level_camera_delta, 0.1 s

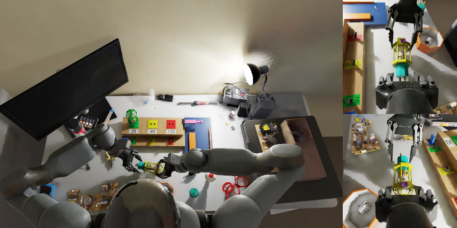R -44 1264 316, -57 82 10, 18 1 98, 61. L -132 1259 328, 48 86 -19, -17 -12 -98, 58. Camera 1305, 2 90 44, 100 -2 0

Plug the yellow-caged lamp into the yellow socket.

R498471501501500500459 L475456514500499500501
